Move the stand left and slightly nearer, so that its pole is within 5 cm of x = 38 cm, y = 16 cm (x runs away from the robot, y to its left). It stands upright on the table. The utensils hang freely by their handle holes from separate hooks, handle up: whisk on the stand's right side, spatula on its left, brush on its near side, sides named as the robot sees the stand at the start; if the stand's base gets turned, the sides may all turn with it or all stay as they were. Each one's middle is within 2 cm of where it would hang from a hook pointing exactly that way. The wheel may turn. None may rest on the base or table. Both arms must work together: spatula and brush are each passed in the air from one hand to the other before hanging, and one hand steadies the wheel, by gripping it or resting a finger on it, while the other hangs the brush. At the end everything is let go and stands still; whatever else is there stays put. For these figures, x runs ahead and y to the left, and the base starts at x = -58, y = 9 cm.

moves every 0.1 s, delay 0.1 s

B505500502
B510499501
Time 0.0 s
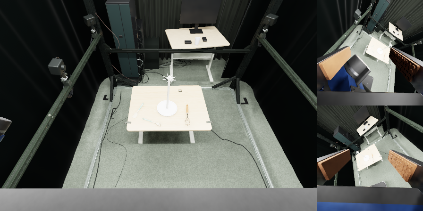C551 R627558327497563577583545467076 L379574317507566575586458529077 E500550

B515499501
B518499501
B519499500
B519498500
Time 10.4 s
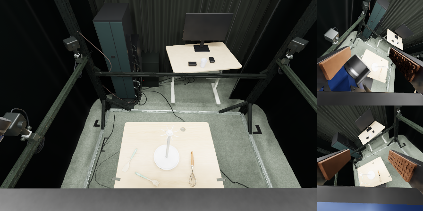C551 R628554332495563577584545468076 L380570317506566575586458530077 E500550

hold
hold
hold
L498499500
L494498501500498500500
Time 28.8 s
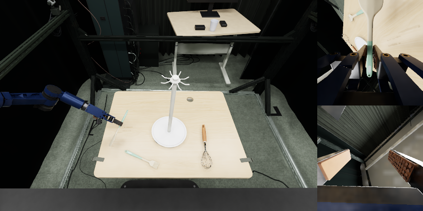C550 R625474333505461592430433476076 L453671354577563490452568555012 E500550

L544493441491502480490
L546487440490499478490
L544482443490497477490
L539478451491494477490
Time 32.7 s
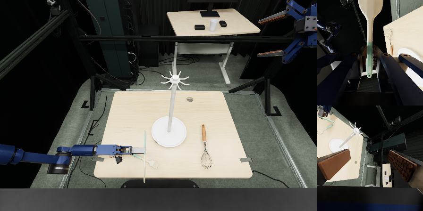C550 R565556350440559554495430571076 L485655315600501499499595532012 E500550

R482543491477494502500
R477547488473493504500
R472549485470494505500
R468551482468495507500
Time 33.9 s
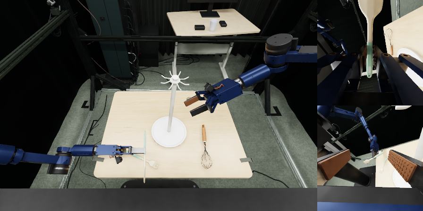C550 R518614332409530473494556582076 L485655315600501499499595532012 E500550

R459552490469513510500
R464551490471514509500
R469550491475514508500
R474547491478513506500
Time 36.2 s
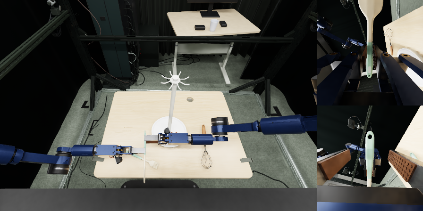C550 R482651326400499501500595532067 L485655315600501499499595532012 E500550

R499501500499500500460
R500500500500500500460
R500500500500500500470
R500501500500500500484
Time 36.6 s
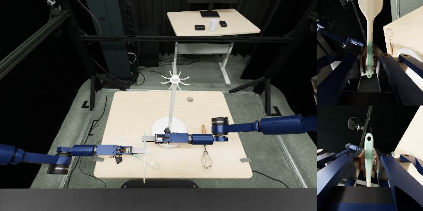C550 R482651327400499501500595531015 L485655315600501499499595532012 E500550

R500500500500500500486
R500500500500500500486
R500500500500500500486
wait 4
L499500500500500500514
L500500500500500500513
L500501500500500500512
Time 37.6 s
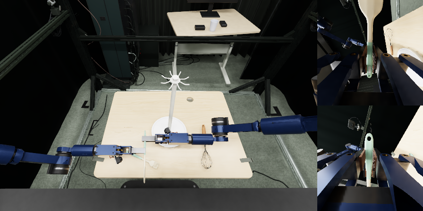C550 R482651326400499501500595531014 L485655315600501499499595532022 E500550

hold
hold
hold
hold
L494500500500500500527
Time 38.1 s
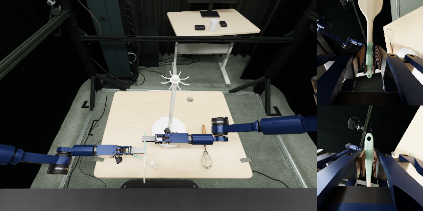C550 R482651326400499501500595531014 L485655315600501499499595532023 E500550

L488500500500500500527
L492501500500500500517
L494502500496503502500
L493503500492506505500
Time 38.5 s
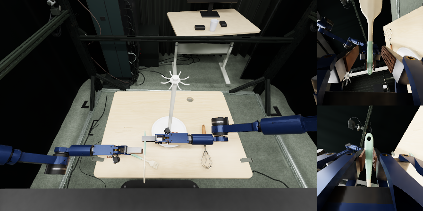C550 R482651326400499501500595531014 L482655314600501497499596528050 E500550

R506501502506504500490 L492505502492506507500
R511502504513507501490 L493505502493506507500
R510502503508505501490 L496504502496504504500
R509502504508505500490 L497505502496503504500
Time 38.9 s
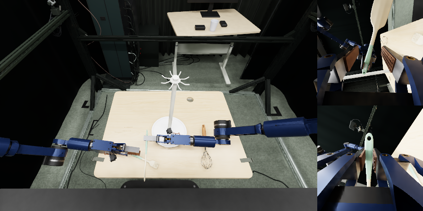C550 R485651328400498508502591542014 L479656315599509489493598519050 E500550

R512501505512506500490 L496507501494504507500
R510501504508505500490 L497505502496503506500
R510501505508505499490 L498505503496503505500
R512500506511506499490 L498507502495503507500
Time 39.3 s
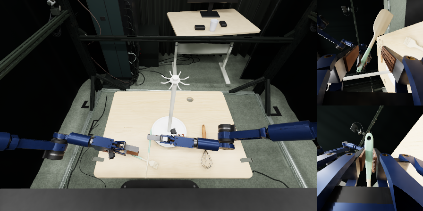C550 R489651329401497514505584554014 L478659315597516483486598512050 E500550

R511501505510505499490 L498507502496503506500
R511501505509504498490 L498506502496502506500
R512500507510505498490 L499507503496501508500
R512500507510505498490 L499506502497502507500
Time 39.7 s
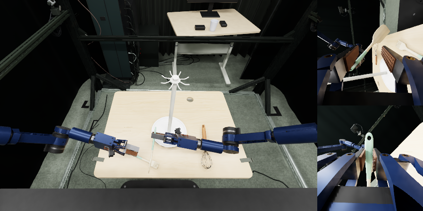C550 R494651332403496522513572568014 L477662316594526478474596505050 E500550

R512500506510504497490 L499506502497502507500
R513499507510504497490 L499507502497501508500
R513498507509504497490 L499507502498500508500
R508499504505502498490 L499504501499500504500
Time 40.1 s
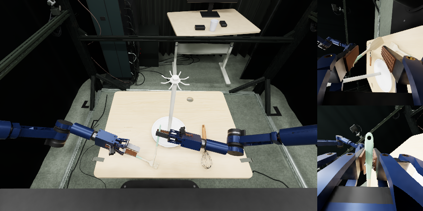C550 R499650335404496527520560577014 L477665317590536475463593501050 E500550

R508499504505501498490 L499504502499500504500
R510498506508502497490 L499507502497500507500
R512498508509503496490 L499507502497500508500
R507499505505502498490 L500504502499500505500
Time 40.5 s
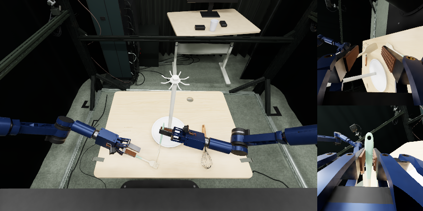C550 R503649337405498530524551583014 L476668317587543474455589497050 E500550

R507499504504501497490 L500503502500499505500
R510498506506501496490 L500506501499498507500
R513497508508501496490 L500506501498498508500
R508498505505500497490 L500503501499499504500
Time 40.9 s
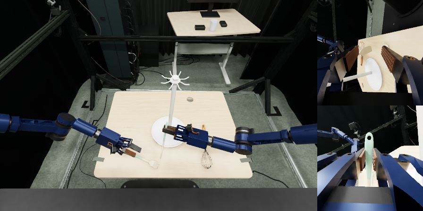C550 R507648339405500531528542586014 L476670318583551475446584494050 E500550

R507497504504500497490 L500503502500499504500
R509496506506500496490 L499507502499498507500
R511496508506499495490 L499506502499497508500
R507497505504499497490 L500504502499498505500
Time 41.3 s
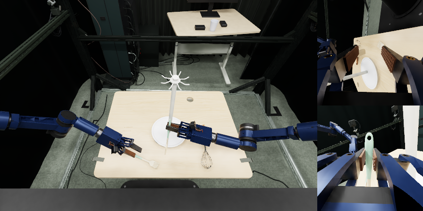C550 R510647342405503531530534589014 L476672319578558477439579491050 E500550

R507497505504499497490 L500503501500499504500
R510496506505498495490 L500505502499497507500
R511494508506498494490 L500506502499496508500
R507497505504499497490 L500503501500498504500
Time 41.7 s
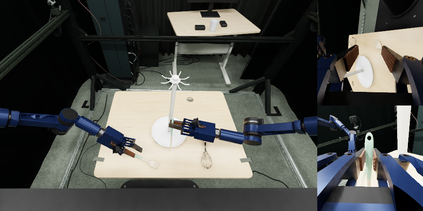C550 R514645344405507529530526592014 L476674320574565480433573487050 E500550

R506496505503498497490 L500503501500498504500
R509495506504497495490 L499506502499497506500
R511493508506497494490 L500505502500497507500
R506496505503498497490 L501503501500498504500
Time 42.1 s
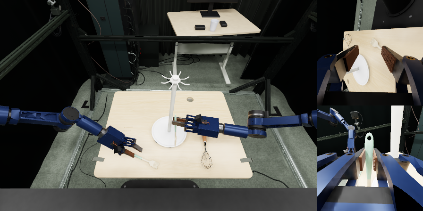C550 R517643346404512526527518594014 L475676321569571482427566483050 E500550

R506496505503497497490 L501503501500498504500
R508495506504495495490 L499505502499495506500
R510493509504495494490 L500504502500495506500
R506495506503497496490 L500503501500498504500
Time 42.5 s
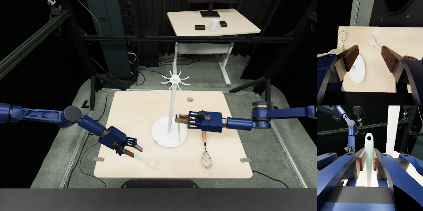C550 R520642348404516521523513596014 L474677321565575485424561478050 E500550

R506495505503496497490 L501503501500498504500
R508493505503493495490 L500505501500495506500
R509492508504493494490 L500505502500495506500
R505495506503496497490 L501502501500498503500
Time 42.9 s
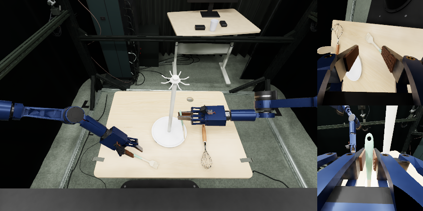C550 R523639350404523513515507599014 L474679322559580489421554472050 E500550

R505495505502495497490 L501502501500498504500
R508493505503492495490 L499505501499495506500
R509490508504491495490 L500504502500495506500
R505494506502495497490 L501502501500497503500
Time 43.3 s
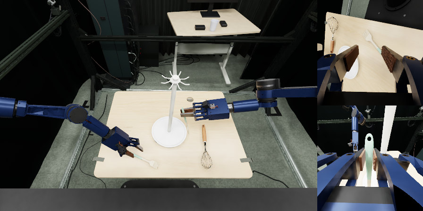C550 R526636351404527505506504600014 L474680322554584492419549467050 E500550

R504495505502494497490 L501502501500497503500
R506492505502490496490 L500505501499495506500
R507491508503489495490 L501504502500495506500
R507491507502489495490 L501504502500494506500
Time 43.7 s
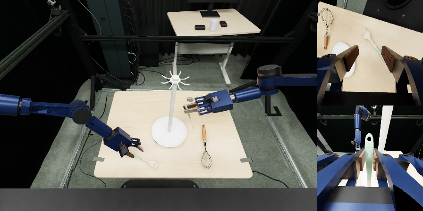C550 R529633354406533495495501600014 L474682323549587494419543461050 E500550

R506490507502488496490 L500505501500494506500
R505491506502489497490 L501504501500495505500
R504491506501491497490 L501503501499495505500
R505490507501491497490 L501504502499494506500
